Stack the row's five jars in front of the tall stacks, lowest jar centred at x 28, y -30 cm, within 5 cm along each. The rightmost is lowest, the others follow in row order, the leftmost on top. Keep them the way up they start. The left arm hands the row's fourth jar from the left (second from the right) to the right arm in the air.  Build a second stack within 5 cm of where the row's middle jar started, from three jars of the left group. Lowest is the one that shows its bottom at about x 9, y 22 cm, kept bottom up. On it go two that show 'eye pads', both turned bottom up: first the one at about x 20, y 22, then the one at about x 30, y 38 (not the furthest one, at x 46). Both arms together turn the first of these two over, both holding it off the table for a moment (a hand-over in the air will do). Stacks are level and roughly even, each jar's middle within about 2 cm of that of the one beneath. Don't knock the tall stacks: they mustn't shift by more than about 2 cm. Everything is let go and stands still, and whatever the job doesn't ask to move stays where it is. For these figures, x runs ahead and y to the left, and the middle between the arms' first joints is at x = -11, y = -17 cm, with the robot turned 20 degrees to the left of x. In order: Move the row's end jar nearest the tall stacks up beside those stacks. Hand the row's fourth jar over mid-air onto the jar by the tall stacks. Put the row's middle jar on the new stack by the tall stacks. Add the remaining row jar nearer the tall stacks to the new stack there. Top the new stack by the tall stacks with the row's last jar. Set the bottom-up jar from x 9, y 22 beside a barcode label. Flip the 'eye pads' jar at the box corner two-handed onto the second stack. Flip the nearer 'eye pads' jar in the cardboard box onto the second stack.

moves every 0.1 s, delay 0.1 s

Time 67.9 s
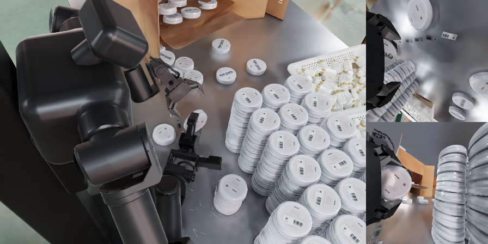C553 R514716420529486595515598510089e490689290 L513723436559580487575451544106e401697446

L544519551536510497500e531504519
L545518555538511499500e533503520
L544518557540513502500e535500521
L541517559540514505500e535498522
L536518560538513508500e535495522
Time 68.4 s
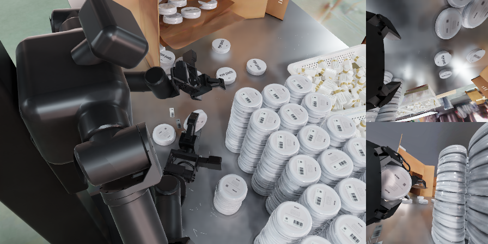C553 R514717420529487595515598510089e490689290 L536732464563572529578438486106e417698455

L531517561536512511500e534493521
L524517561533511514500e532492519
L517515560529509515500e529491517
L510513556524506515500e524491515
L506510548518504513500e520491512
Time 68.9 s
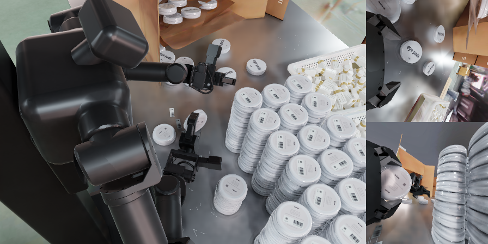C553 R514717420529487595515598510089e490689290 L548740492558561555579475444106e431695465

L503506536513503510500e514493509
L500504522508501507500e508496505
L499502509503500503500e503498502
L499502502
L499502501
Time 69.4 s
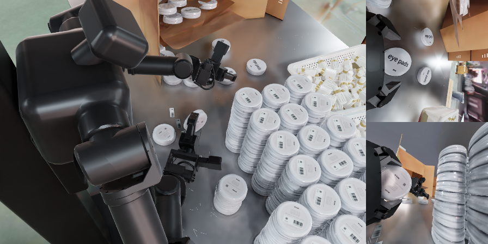C553 R514717420529487595515598510089e490689291 L549742507551557564578500438106e437693469

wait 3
R496499504499498499490e501500501
R483496514497493496490e507501505
R466491527495486491490e515500511
R451489535493479486490e523499517
R441494535490475481490e530497521
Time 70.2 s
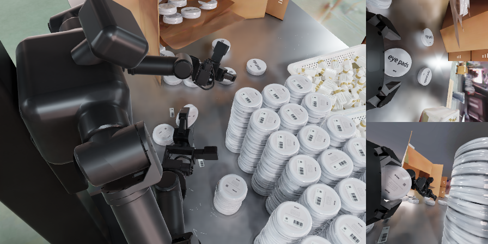C553 R503716427513492599522597505089e494689294 L549743507551557564578500438106e437693469

R437502528486474474490e534494523
R439513518484474468490e537490525
R450523506485476463490e539486526
R467532496485479459490e539482526
R487535490486483457490e537479524
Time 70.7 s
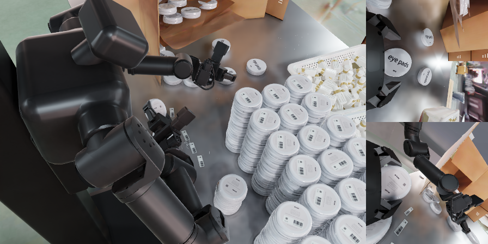C553 R473725436473526593570571500089e510685305 L549743508551557564578500438106e437693469

R506532487489487457490e533477522
R519526487493490460490e529477519
R525517489496492466490e523478515
R524510493497494474490e517483511
R516504497499497485490e510489507
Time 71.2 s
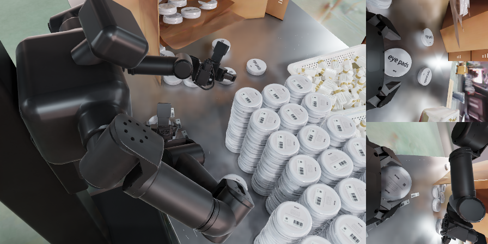C553 R478740429487556582599510510089e524675315 L549743508551557564578500438106e437693469

R507499500500499494490e505495503
R502498500
R501497501
R502498502
R502498502
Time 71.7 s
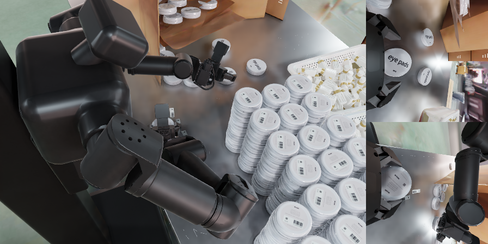C553 R481741429490558581599501512089e526673317 L549743508551557564578500438106e437693469

R502498501
R502498501
R501498501
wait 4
R500504499 L502505501
R500508498 L504510503
R499512496 L504513503
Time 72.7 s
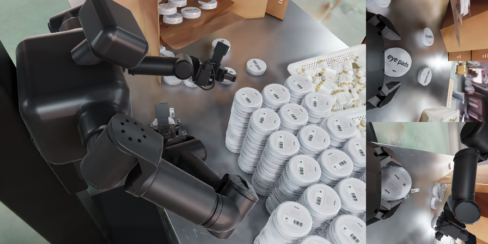C553 R482740429491557582599500511089e526673317 L549744508551557564578500438106e438693468

R498510496 L503510502
R498507497 L503510502
R498505498 L505512503
R498506498 L505513504
R498505498 L503509503
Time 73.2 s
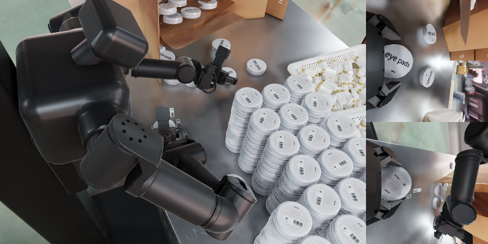C553 R482743429491557581599500511089e526674316 L552750509551557564578500438106e442693466

R497504498500500501518 L501504501500500500460
R497502499500500501518 L500501500500500500460
R498503498499500500516 L500500500500500500460
R498503498499500500506 L500500500500500500465
R498503498 L500500500500500500465
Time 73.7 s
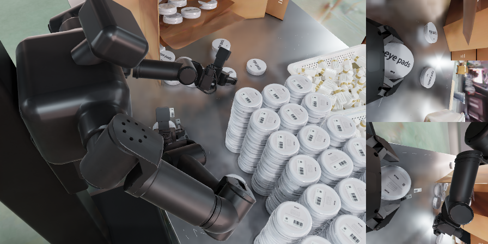C553 R482744429491557582599500511106e525674316 L552752510551557564578500438089e443693466

R498502499 L500500500500500500465
R499502499
R500480489 L500487500
R502458479 L500475500
R510453468 L500467503
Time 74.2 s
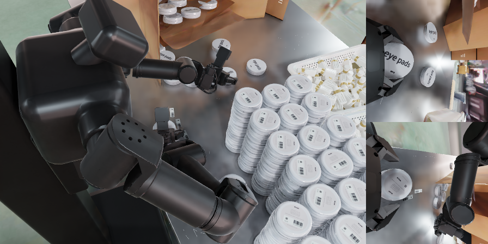C553 R481739425491558581599501511107e526672313 L552749509551558564578500437089e442693467

R517461460 L499468503
R512481474 L499481502
R505493493 L500493502
hold
L498500501
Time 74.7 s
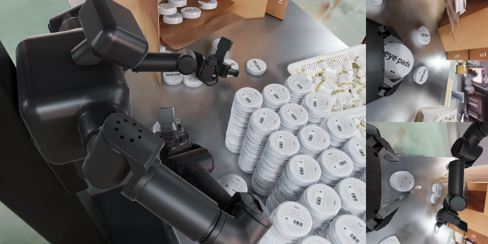C553 R485727414491557581599501511107e529661300 L553739509552557564578500437089e440691470

L498500501
hold
L499499502
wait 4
R498501502500500503500e499502500
R490501506501500510500e496508501
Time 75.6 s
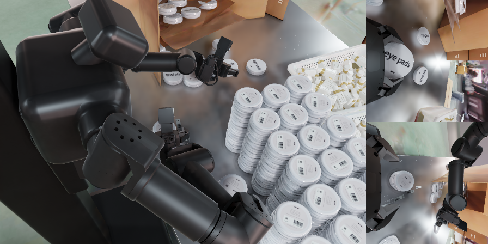C553 R485727414490557581599501511107e528662300 L552739510551557564578500438089e440691470

R483500513502502520500e490517501
R478496520503504529500e484525501
R480490526506507536500e478531500
R489483531509510540500e472534499
R504480531512514542500e466535497
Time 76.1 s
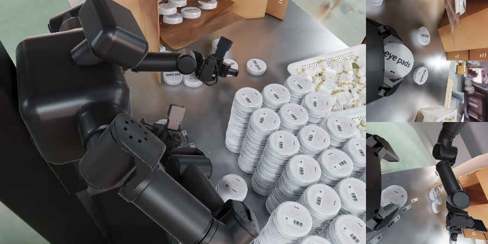C553 R475723423470541586588548508107e521671299 L552739510551557564578500438089e440691470

R524479527515519542500e462534495
R544486518516524540500e458531494
R559496506516527536500e457527493
R566509491514529530500e457522492
R566519478512529524500e460517492
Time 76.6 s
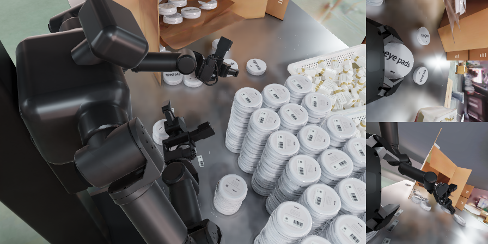C553 R494714432492496600537593507107e503686297 L552739510551557564578500438089e440691470

R557524471509526519500e466512493
R542524472505520513500e474508494
R524517480502512507500e483504496
R510508491501505503500e493502498
R504502498
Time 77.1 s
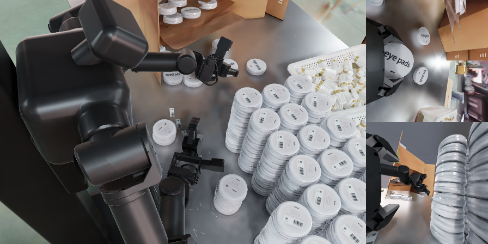C553 R516723421528486595515598510107e490691294 L552739510551557564578500438089e440691470

R502501500
R502501500
R502501499
R502501499
hold
hold
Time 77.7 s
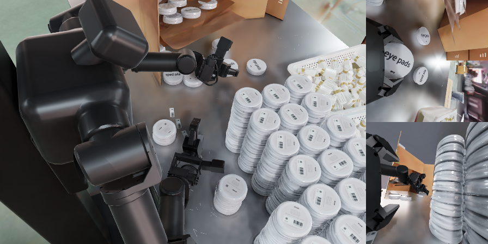C553 R517723421529486595515598510107e489691294 L552739510551557564578500438089e440692470

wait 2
L500500495498500499490e499501499
L500500481492499495490e495504495
L500499463485497490490e489508490
L497499447478495487490e484511484
L491498436472492486490e479513479
L483497432467489486490e473514476
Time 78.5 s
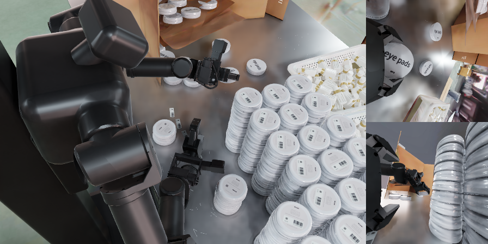C553 R517723421529486595515598510107e489691294 L551738493557564552580472447089e434695465

L475496429462487487490e469513473
L467495429458485491490e465511471
L461493431456484494490e464508470
L458491434456484497490e464505470
L456491437457486501490e464502471
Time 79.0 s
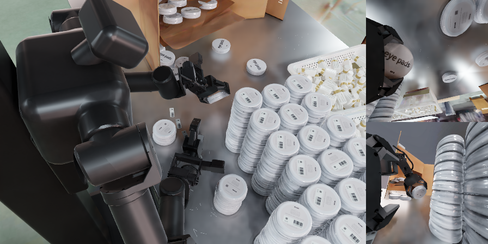C553 R517723421529486595515598510107e489691294 L536735457560578514579438506089e419700452

L457488442460488503490e467499473
L460486450465490504490e470497476
L466486458471492505490e476496480
L474488469478494504490e483497484
L485492481487497502490e489498490
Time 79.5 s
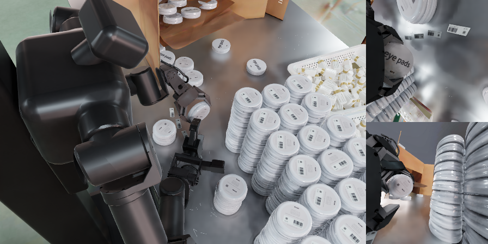C553 R517723421529486595515598510107e489691294 L517729431556578474576464554089e405700440

L494497493496499501490e496499496
L500499498
L501499498
hold
hold
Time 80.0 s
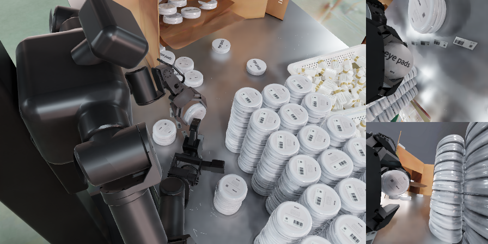C553 R517723421529486595515598510107e489691294 L514728428556577469575469558089e402699438

hold
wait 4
R498499506 L501500496
R497499512 L502501492
R495498515 L502501490e504500513
R495499515 L502501491e505500517
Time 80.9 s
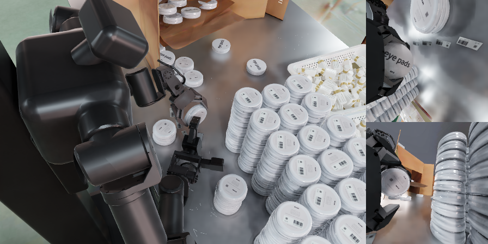C553 R516723423529486595514598510107e489692296 L515728425556577469575469559089e403699437

R495499515 L502500491
R497499509500500500460 L502500494
R499499503500500500460 Le502500504
R499500501499500499460
R499500501499499500464
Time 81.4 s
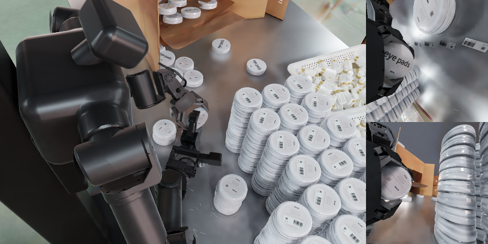C553 R515723428530486595514598510090e488694299 L516728423556577469575469558089e405699441

R499500501500499500464
R499500501500500500464
hold
hold
L500500499500500500518
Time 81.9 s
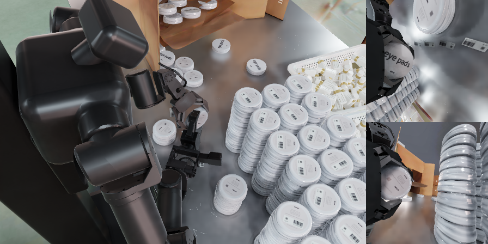C553 R515723428529487595515598509090e488694299 L516728423556577469575469558089e405699442

L500500499500500500518
L500500500500500500516
L500500501500500500505
hold
L500500502
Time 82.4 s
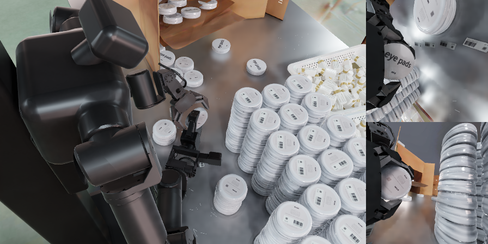C553 R515723428529487595514599509090e488694299 L516728422556577469575469558106e405699442

hold
R502487494 L488481507
R504474489 L475461512
R508468487 L484459528
R508468487 L497466541e508492541
R508469487 L505467552e513489549
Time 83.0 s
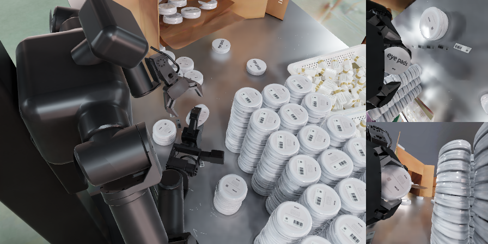C553 R516713424529487595514599509090e490690293 L509715430555577468576470558106e403697448

R508469487 L506465552
R505481492 L504479532
R503494497 L503492513e502496509
Le499498505
hold
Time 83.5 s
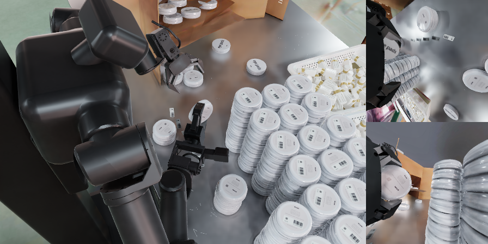C553 R518704420529486595515598510090e492686287 L511705445556577469575469558106e407694462

R502500499
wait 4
R496500503499498499490e501500501
R482501511497493497490e502501503
R464501521493487494490e504503507
R447505526489483491490e506504510
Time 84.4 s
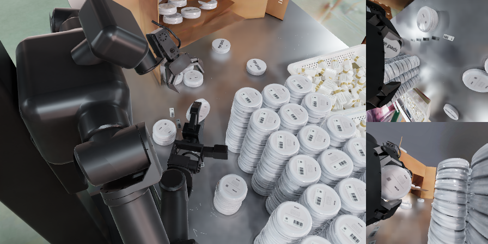C553 R515705422525489596516598508090e492686287 L511705445556577469575469558106e407694462

R436509526487480486490e508505513
R431517523483478481490e509505515
R434524516480479476490e510505517
R443530508480481471490e511504517
R458535501480484467490e511504518
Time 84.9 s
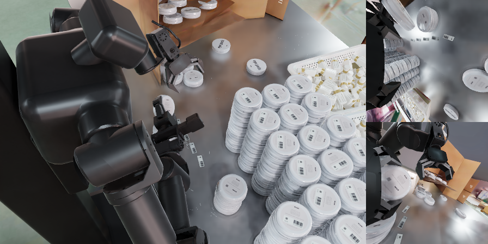C553 R481716433489522597551585487090e497689295 L511705445556577469575469558106e407694462

R476536496481488464490e511503518
R494530494484492463490e511502517
R508523494486495464490e510501516
R517514495490498467490e509501515
R521506497494500471490e508500512
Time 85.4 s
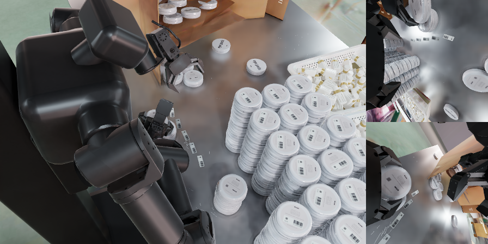C553 R475732430499555584592534478090e501690303 L511705445556577469575469558106e407694462

R517502497495500478490e506500509
R510499499498500488490e504500506
R503498501500500496490e502500503
hold
hold
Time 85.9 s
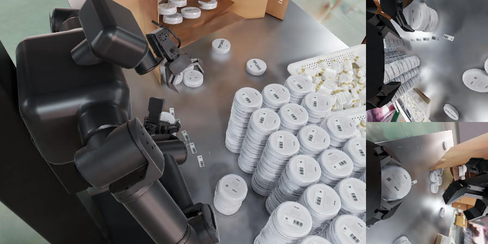C553 R483733429519557580597501476090e503690306 L511705445556577469575469558106e407694462

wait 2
R499506498
R499512496
R499512496
R499508498
R500506499
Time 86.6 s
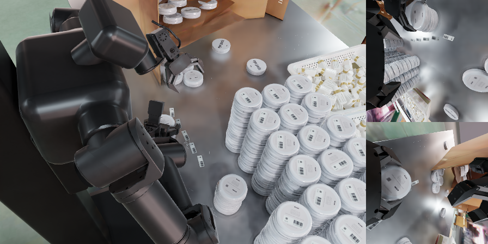C553 R483736428519557580597501477090e503690306 L511705445556577469575469558106e407694462

R499504499500500500517
R499502499500500500517
R500501500500500500515
R499502500500500500506
R499502499
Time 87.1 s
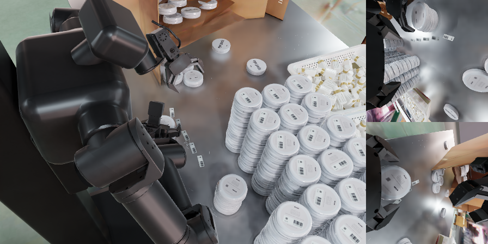C553 R483737428519557580597501477106e503690306 L511705445556577469575469558106e407694462

R499502499
hold
R498479489
R495457479
R505453470
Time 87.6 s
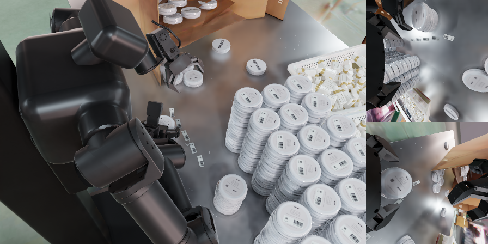C553 R481733425519558579597501477106e503688303 L511705445556577469575469558106e407694462

R515461461
R513480474
R505493493
hold
hold
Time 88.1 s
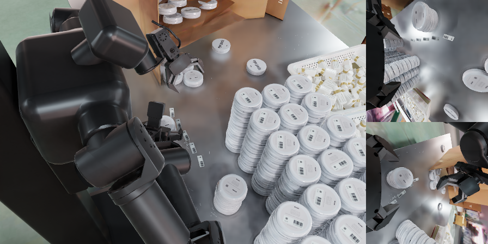C553 R485720414519557580597501477106e507681292 L511705445556577469575469558106e407694462

hold
hold
hold
hold
hold
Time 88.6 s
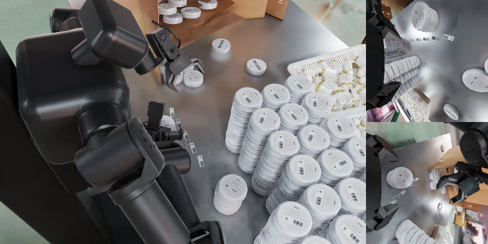C553 R485720414519557580597501477106e507681292 L511705445556577469575469558106e407694462

hold
hold
hold
hold
hold
